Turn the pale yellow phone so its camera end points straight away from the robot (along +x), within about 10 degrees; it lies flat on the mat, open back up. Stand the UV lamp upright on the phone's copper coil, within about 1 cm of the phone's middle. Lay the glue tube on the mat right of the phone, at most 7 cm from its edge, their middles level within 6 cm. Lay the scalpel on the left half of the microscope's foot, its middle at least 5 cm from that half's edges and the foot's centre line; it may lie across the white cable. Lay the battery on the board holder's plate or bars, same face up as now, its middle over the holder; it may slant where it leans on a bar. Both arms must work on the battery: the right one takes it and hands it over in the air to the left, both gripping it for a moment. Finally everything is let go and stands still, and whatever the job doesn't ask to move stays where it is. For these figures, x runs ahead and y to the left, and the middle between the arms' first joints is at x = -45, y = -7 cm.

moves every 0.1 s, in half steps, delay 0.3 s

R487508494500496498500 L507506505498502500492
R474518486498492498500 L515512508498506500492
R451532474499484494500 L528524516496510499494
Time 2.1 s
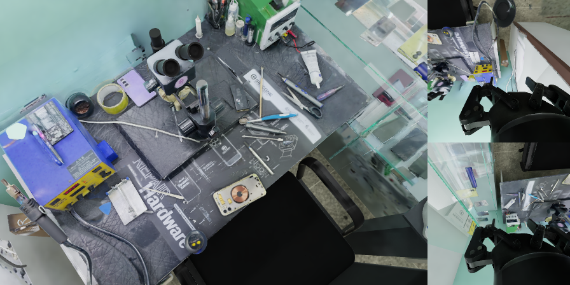C573 R630639343475587541415500448087e695596207 L404638201474588540416499446088e496595083

R434542466499478492500 L541534524494514499500
R423546462499476492500 L550538532492518499500
R419548463499474492500 L555542539492520499500
R417550463497474493500 L558544541492522499500
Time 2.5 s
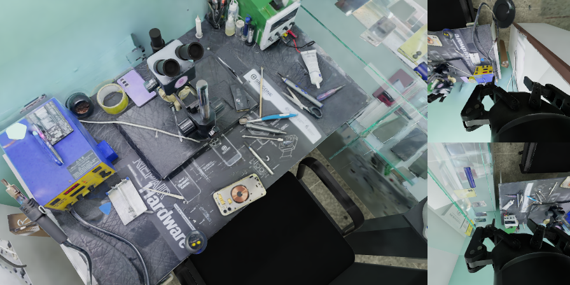C573 R626641341475588539417501444087e696596208 L405640201474589538415498447079e496595083

R416550465497474493500 L558546543492524497500
R435538476497480495500 L545534537496518497500
R433538476497478495500 L545534539496518497500
R429540473497476493500 L547536540496520499500
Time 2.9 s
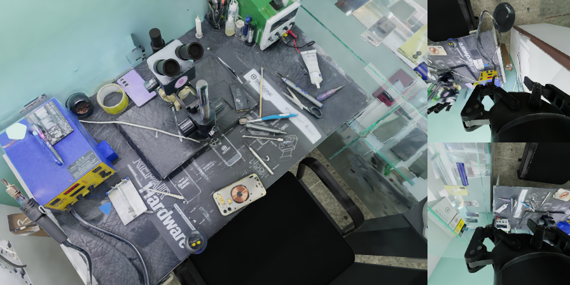C573 R616649334475590535425505434087e700594212 L412646205477591535411495455080e493594082

R420546467497474493500 L554540545494522499500
R435538474499478496500 L545532537496518497500
R433540474499476494500 L547534540496520497500
R431540473497474493500 L549538540496520497500
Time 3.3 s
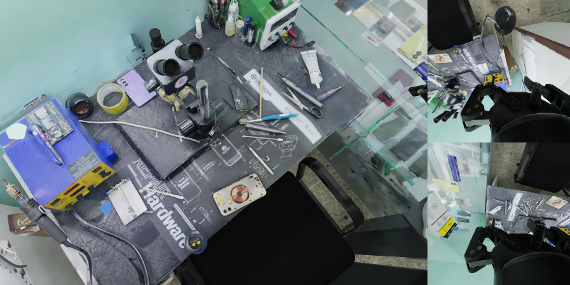C573 R606655330475592531432507427087e700590218 L419652208480592533408494462080e490592082

R422546466497472493500 L554544543494522497500
R435536474497476495500 L545536537496518497500
R431538473497476493500 L547536538494520497500
R427538473497474493500 L549538540494520497500
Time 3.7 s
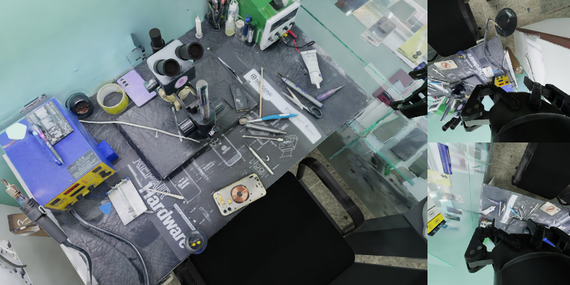C573 R597661325476593528441509420087e699585224 L425657212483594531405493470080e486589084

R418542469495470491500 L556542543494524497500
R429532477495476493500 L547534538496518497500
R425534476495476493500 L547536538494520497500
R421534476495474493500 L549538540494520497500
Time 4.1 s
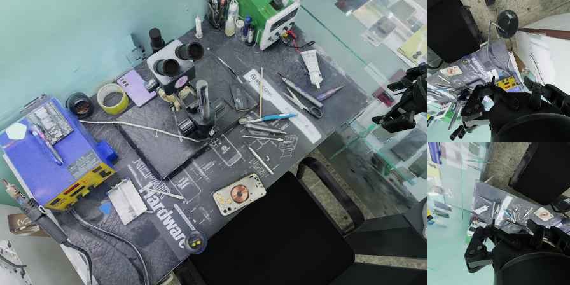C573 R589667320476594524451510413087e695580231 L431663216486595528403492479080e482586087

R411540470495470491500 L556542543492522497500
R427532477495476493500 L547534538494518497500
R423536476495474493500 L549534540494520497500
R419538473495474493500 L550534542495520495500
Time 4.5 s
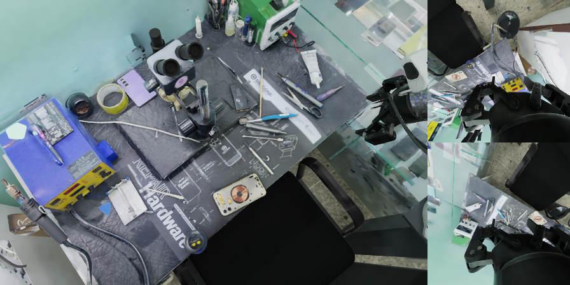C573 R580673315478595521462511408087e689575239 L437669219489596525401492487080e478581091

R412542468495470493500 L558538547493522495500
R425534474495476495500 L548530542495518495500
R421536474495476493500 L550532544492518497500
R417538473495474493500 L552536544492520497500
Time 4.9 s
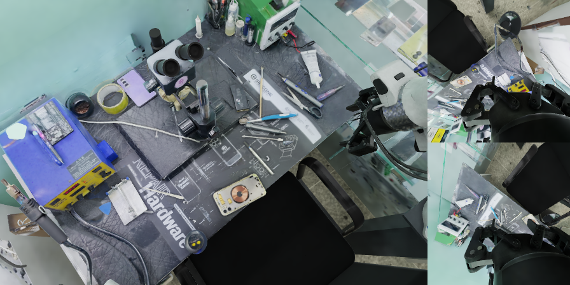C573 R572679310480597517474511404087e680571246 L443675223491597522400492496080e474577097

R410542468495470491500 L558540547492522497500
R423536476495476493500 L548532542495518495500
R421540476495476493500 L550534544493518495500
R419542475495474493500 L552536544493520495500
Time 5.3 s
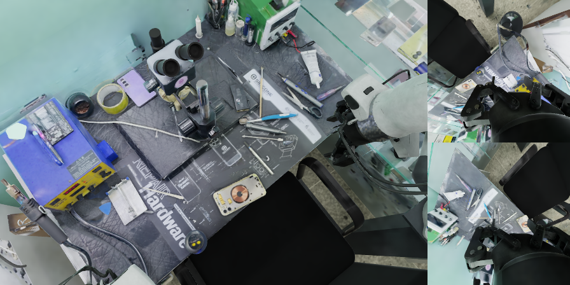C573 R563685305483598513486511402087e670568253 L450680227493598518400492504080e471573105

R411544472497470491500 L559540548493522495500
R424536478497476493500 L550534542495518495500
R422538478499474494500 L552536542493518495500
R418542477499472494500 L552538544493520495500
